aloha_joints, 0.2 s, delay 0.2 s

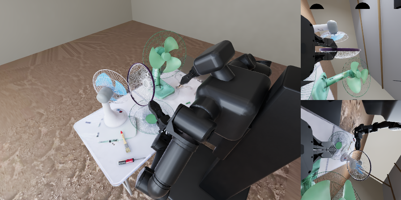R joints 50 -52 -34 -118 -28 -21 65, 306 -253 256, 29 86 -42, 93 -14 35, 0. L joints -3 48 -66 -115 -10 -15 62, 345 55 254, 91 -26 31, -17 -94 -28, 17. Camera -74 558 945, 46 -53 -71, -76 -65 0
[-0.055, 0.845, -1.146, -2.004, -0.174, -0.263, 1.085, 0.15, 0.879, -0.906, -0.599, -2.052, -0.484, -0.371, 1.127, 0.00]

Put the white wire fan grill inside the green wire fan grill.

[-0.007, 1.051, -1.115, -2.078, -0.278, -0.236, 0.974, 0.02, 0.879, -0.906, -0.599, -2.052, -0.484, -0.371, 1.127, 0.00]
